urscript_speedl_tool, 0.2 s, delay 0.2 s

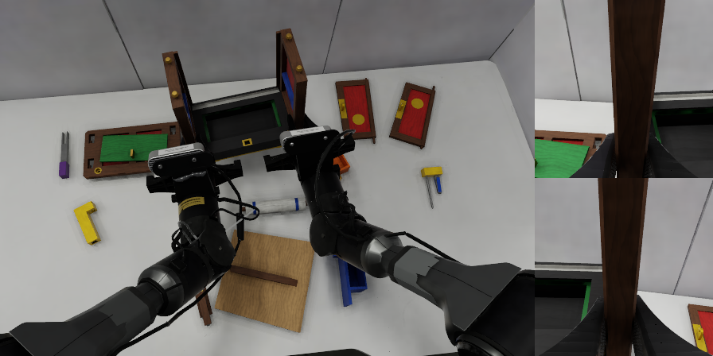R 54 595 342, -22 23 95, 97 -4 24, 16. L -120 593 297, -19 32 93, 98 1 19, 16. Camera 760, 0 93 37, 100 -1 0

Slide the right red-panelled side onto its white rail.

speedl(in_tool([-0.011, 0.000, -0.029, -0.04, -0.05, 0.05]), a=5) # right
rq_move(255) # right
speedl(in_tool([0.000, 0.000, 0.004, 0.01, 0.01, 0.00]), a=5) # left
rq_move(255) # left
